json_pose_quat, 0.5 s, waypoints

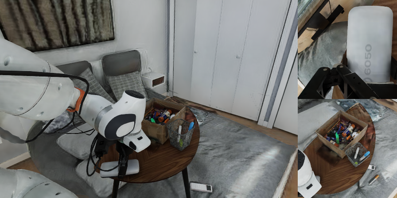R 283 42 11, -17 18 -97, 75 66 -1, 65. Camera -38 -365 586, 71 54 -46, 59 -81 -5
{"arm": {"position": [0.283, 0.042, 0.011], "rotation": [0.118, -0.411, -0.903, -0.048], "gripper": 0.065}}

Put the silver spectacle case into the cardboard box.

{"arm": {"position": [0.281, 0.044, 0.011], "rotation": [0.120, -0.410, -0.903, -0.050], "gripper": 0.025}}
